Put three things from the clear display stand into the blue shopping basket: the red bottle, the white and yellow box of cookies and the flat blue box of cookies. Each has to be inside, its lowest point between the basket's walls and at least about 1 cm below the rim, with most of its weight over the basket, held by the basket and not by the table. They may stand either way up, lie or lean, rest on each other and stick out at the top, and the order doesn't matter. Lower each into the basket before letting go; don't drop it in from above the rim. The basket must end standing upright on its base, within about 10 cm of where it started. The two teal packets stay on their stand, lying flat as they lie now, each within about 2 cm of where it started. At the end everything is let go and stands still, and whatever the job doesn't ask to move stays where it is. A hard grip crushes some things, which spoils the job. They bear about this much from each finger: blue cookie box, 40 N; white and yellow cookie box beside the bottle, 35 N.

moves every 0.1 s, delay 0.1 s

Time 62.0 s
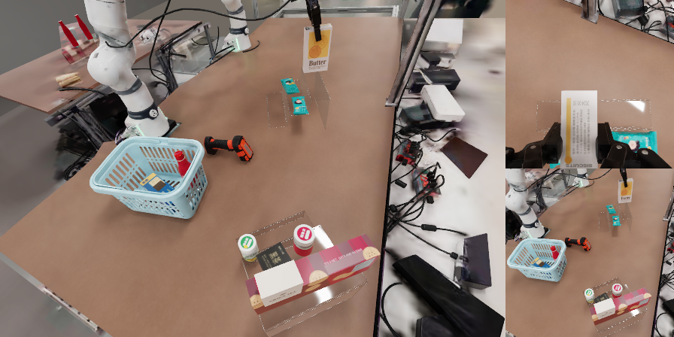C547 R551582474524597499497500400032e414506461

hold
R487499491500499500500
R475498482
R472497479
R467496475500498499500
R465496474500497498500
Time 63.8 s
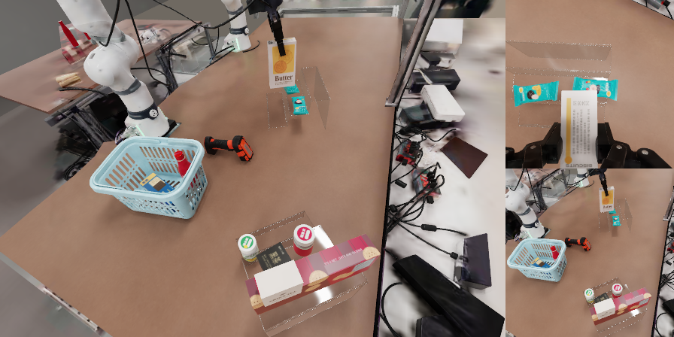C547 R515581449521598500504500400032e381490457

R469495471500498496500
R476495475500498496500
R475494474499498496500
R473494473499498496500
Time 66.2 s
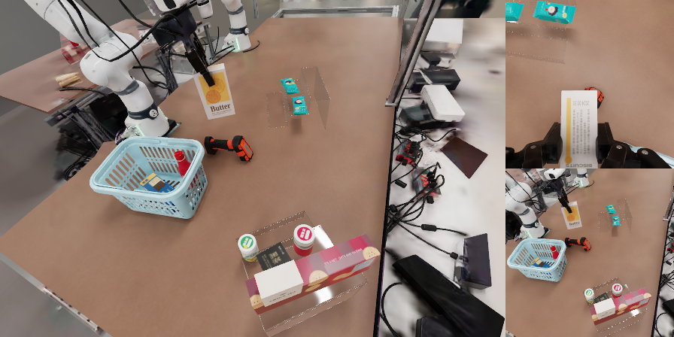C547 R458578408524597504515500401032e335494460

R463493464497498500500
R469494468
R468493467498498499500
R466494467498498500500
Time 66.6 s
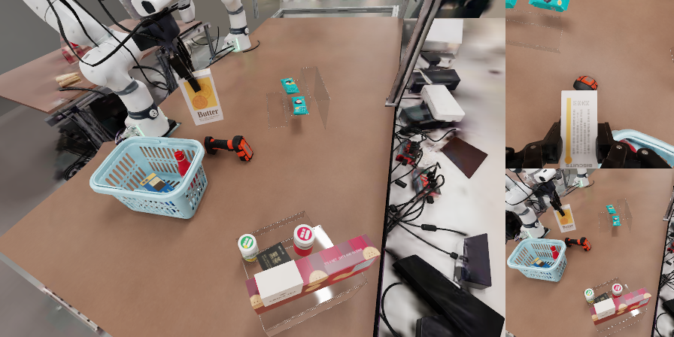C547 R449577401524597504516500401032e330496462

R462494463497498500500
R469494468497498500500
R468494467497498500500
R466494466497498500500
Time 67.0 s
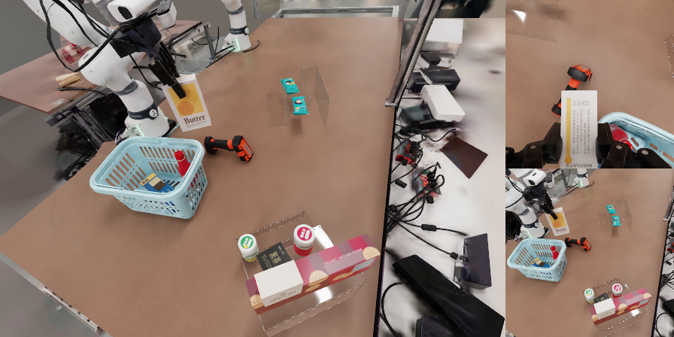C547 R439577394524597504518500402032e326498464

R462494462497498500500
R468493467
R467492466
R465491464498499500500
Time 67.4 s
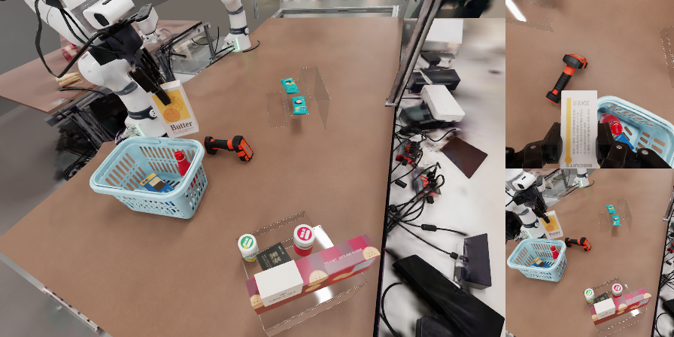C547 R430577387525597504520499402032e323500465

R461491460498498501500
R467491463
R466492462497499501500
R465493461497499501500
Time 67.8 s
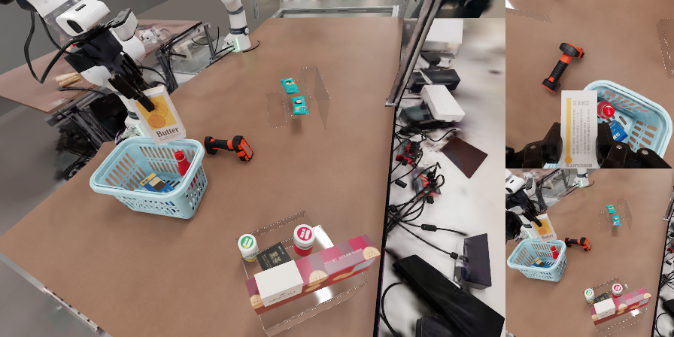C547 R420577381525597505522499403032e320502466

R460494458497498501500
R466494463498499501500
R466503463498499502500
R467511464497499502500
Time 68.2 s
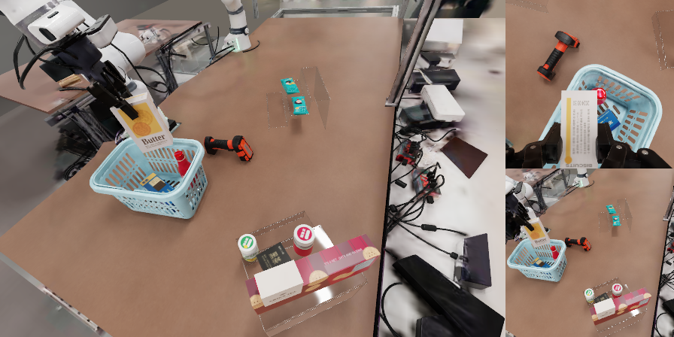C547 R411577374526596505524498403032e319502466

R464520462497499503500
R471516466497499502500
R479525470497500502500
R486534473497501502500
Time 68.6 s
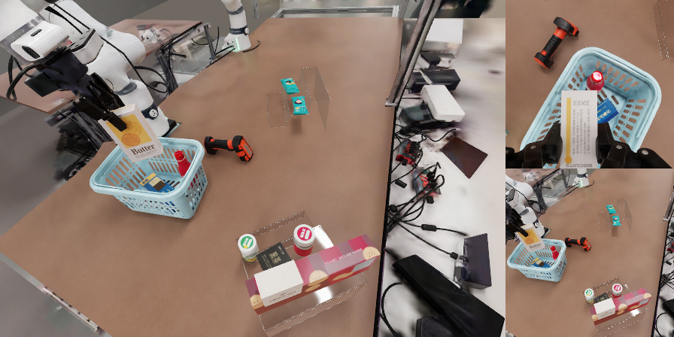C547 R403581369526596506526499404032e318503465

R489544474496501502500
R491538476496501503500
R493540478496501503500
R495541479496501502500
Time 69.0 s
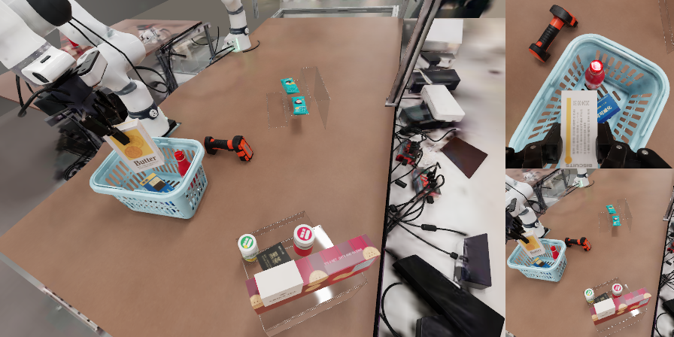C547 R400592368526596507527500404032e319502463

R496545479495501502500
R496539480496501502500
R497535481496501502500
R498529481496501502500
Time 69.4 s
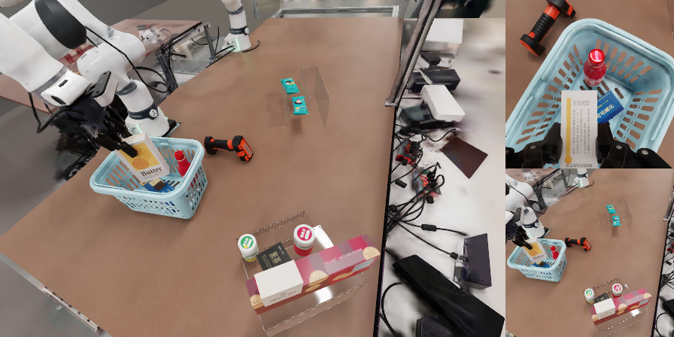C547 R400604367526596507526500403032e322500461

R498526480495500502500
R497523480495500502500
R496520480495500502500
R496516480496501502500
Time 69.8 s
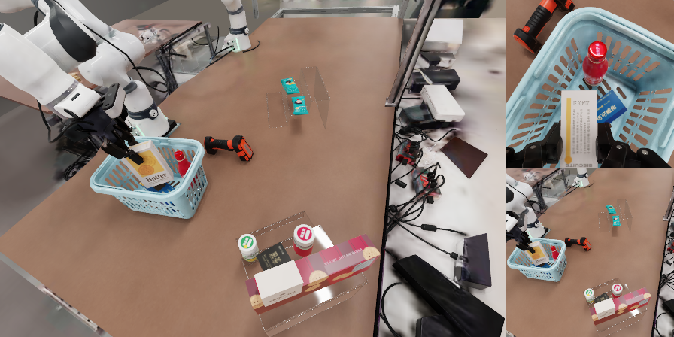C547 R400611367526596507526500403032e324499458

R496514480496501502500
R496512480496500502500
R497512480495500502500
R497512481495500501500
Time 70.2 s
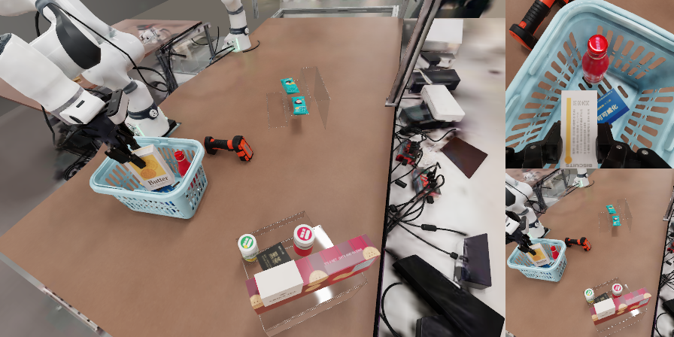C547 R400615367525596507526500403032e326498456

R497509481495501501500
R496506481496501501532
R496503481496501501532
R497502481496500501531
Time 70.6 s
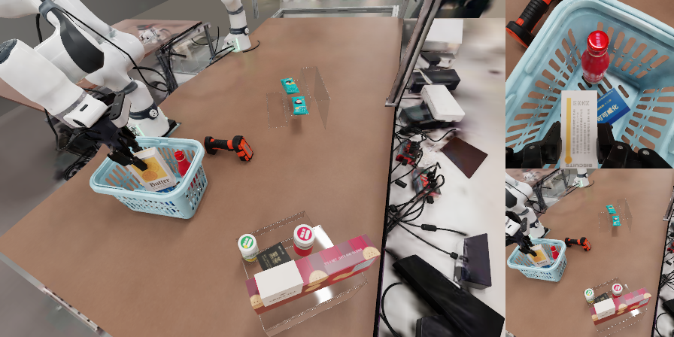C547 R400617367526596507526500403037e326498455

R497501481496500501524
R497501481496500502517
R497501481496501502510
R497501481496501502500
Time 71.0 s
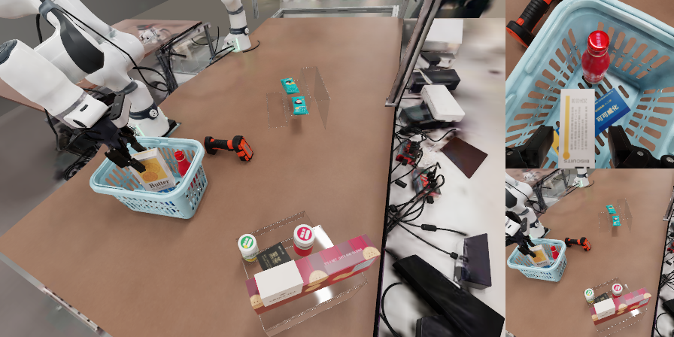C547 R400617367526596507526500404062e326498455

R496501481496501502500
R496501481496501502500
R496501481496501502500
R496501481496501502500
R496501481496501502500
R496501482496501502500
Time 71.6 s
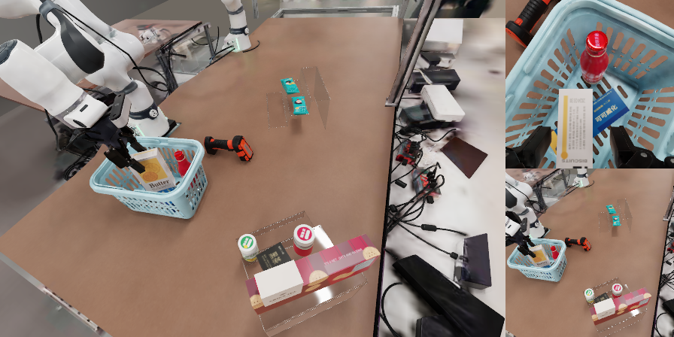C547 R400617367526596506526499404064e326498455

R497501486497501502500
R498500491
R498500495
R499499496
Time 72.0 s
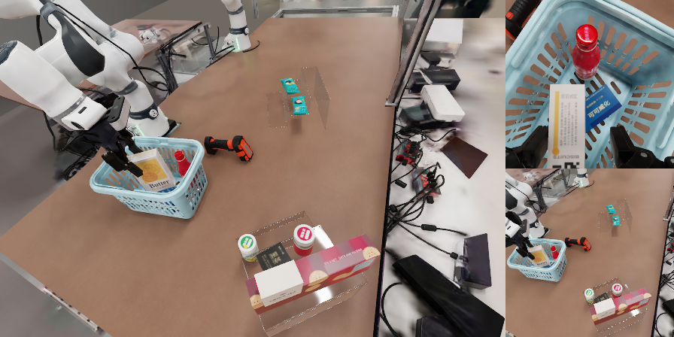C547 R399618363525597503526497404064e328497453

R499499497
R499499497
R499499497
R499499497
R499499497
R499499497
R500499498
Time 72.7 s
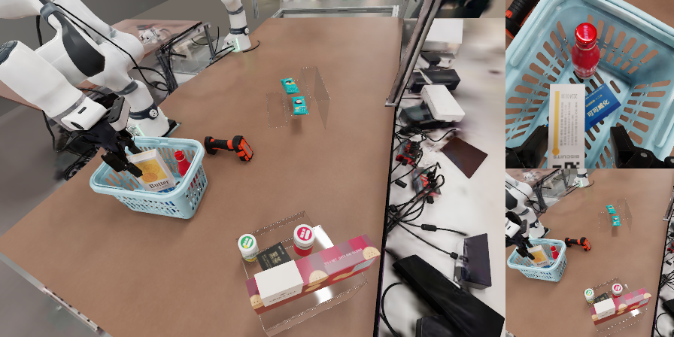C547 R399618363524597503526496404064e328497453

hold
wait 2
R497485509
R493471518
R491448525
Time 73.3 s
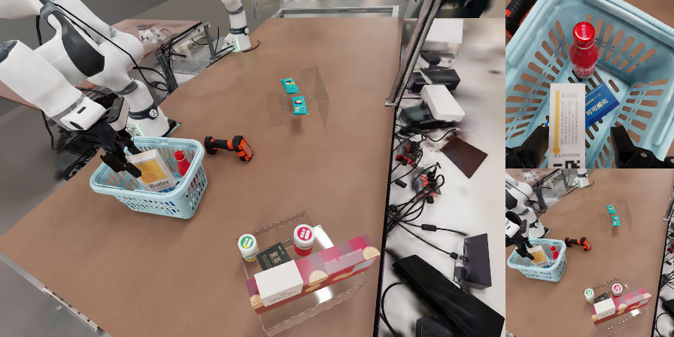C547 R399617363523597502526496403064e327498454

R490430529
R491440523
R492459517
R493480514
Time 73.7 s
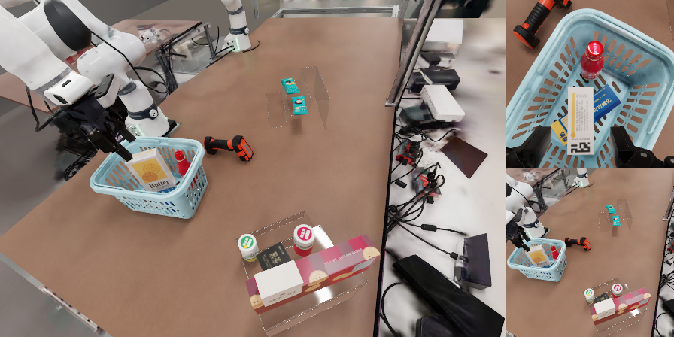C547 R398602367523597502526496403064e321501463

R494493513
R496498512
R496499511
R496498509
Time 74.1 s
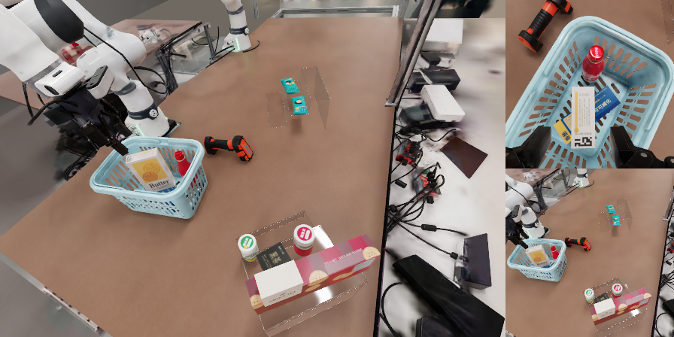C547 R397599368525597502525496403064e318503466

R496498508
R497498508
R497498508
R497498508
R497498508
R497498508
R497498507
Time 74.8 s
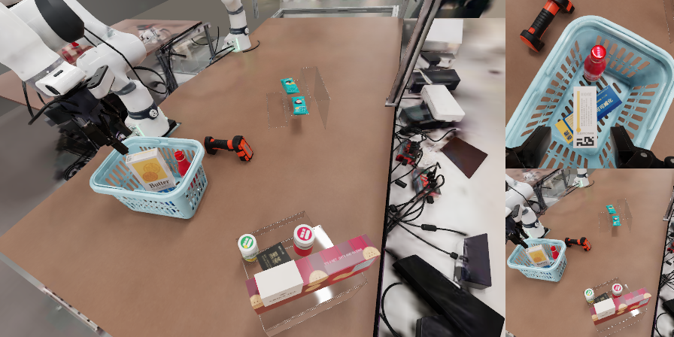C547 R397599368524597502525496403064e318503466

R498499505
R499499503
hold
hold
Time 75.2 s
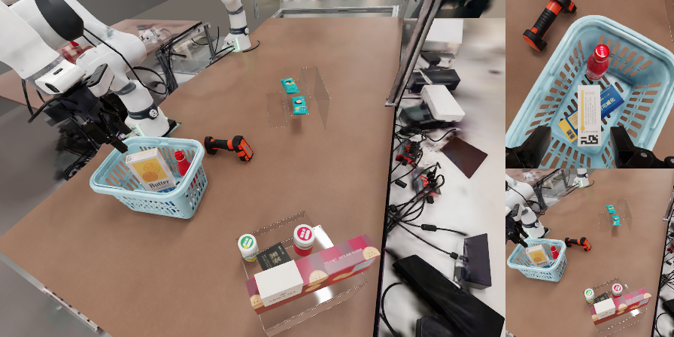C547 R396599370524597503525496403064e318504468

hold
hold
hold
hold
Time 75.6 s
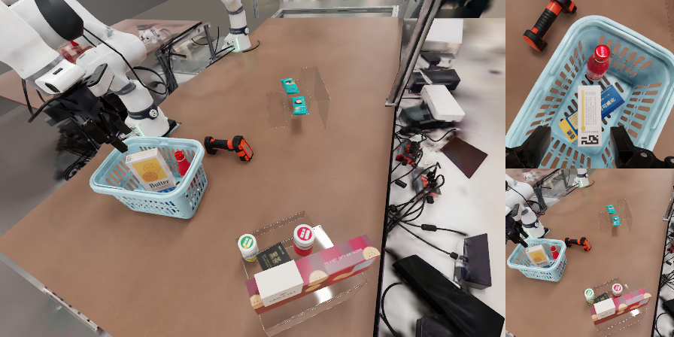C547 R396599370524597503525496403064e318504468

hold
hold
hold
hold
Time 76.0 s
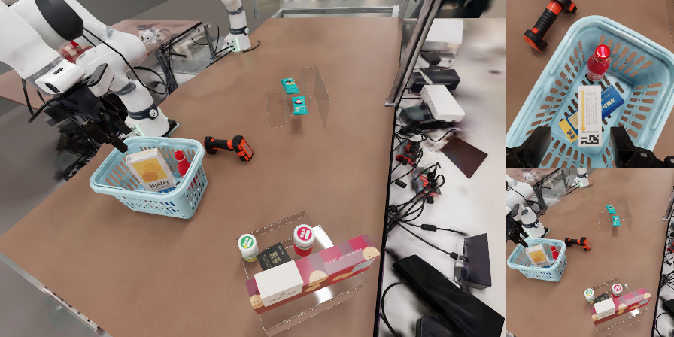C547 R396599370524597503525496403064e318504468

hold
hold
hold
hold
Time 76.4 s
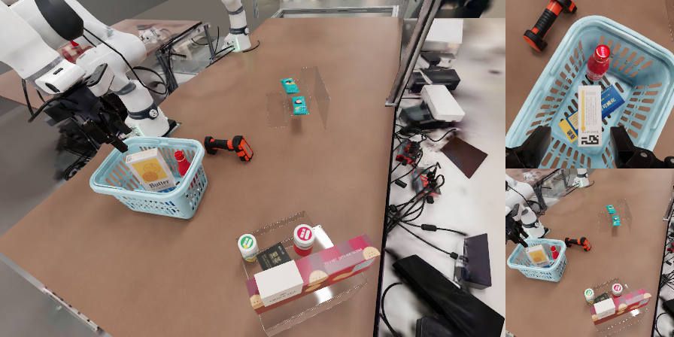C547 R396599370524597503525496403064e318504468

done
